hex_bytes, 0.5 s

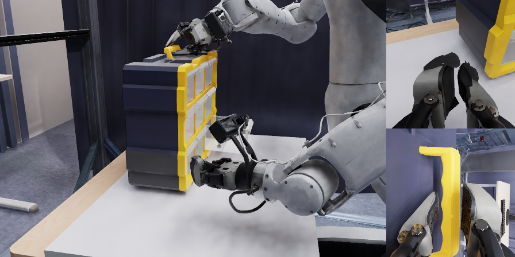R -58 95 1056, -77 41 -49, -52 -85 12, 22. L 5 318 761, -81 9 58, 59 -1 81, 0. Camera 429, 0 29 96, 100 0 0

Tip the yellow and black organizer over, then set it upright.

82C86E7D37DD8037E8FFF800800800800800800FFF
